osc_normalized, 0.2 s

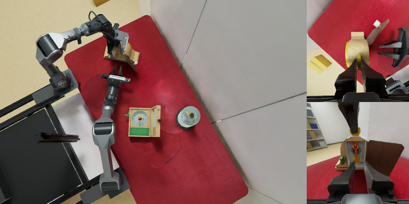R 307 235 90, 63 77 -12, 78 -63 1, 22. L 357 321 171, 13 -10 -99, -64 -77 -1, 9. Camera 283 -223 1397, 8 14 -99, 88 -48 0

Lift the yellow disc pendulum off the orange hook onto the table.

[0.013, 0.031, -0.025, 0.002, 0.002, -0.003, 0.53, 0.000, 0.000, 0.000, 0.000, 0.000, 0.000, 1.00]
